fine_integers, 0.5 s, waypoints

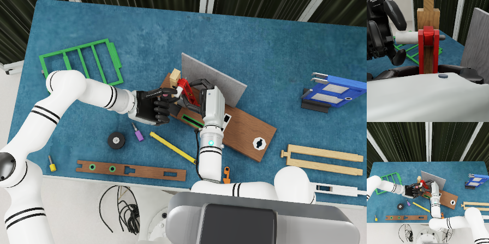R 493 35 183, 40 88 -25, 91 -41 1, 24, tips -9 79 132, -8 126 138, -15 90 84, -33 89 79, -52 94 76. L 468 58 222, 40 -91 12, -12 -19 -97, 22, tips -7 70 134, -5 116 141, 6 84 87, 23 85 82, 42 91 79. Camera 202 15 1118, 21 2 -98, 10 -99 0
49334,3452,18285,-17312,-11350,-13480,2376,-920,7899,13161,-791,12618,13804,-1463,8956,8406,-3257,8901,7932,-5167,9425,7645,46752,5804,22212,-5857,18851,-22215,2249,-707,6986,13447,-504,11617,14105,553,8376,8659,2335,8513,8188,4183,9114,7892

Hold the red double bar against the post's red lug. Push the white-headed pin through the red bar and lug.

49336,3450,18286,-17329,-11332,-13502,0,-923,7849,13175,-788,12570,13788,-1464,8956,8410,-3255,8901,7926,-5167,9425,7643,46992,6148,22355,-3210,21310,-18032,2971,-707,7006,13441,-503,11597,14097,553,8376,8659,2336,8513,8188,4183,9114,7892
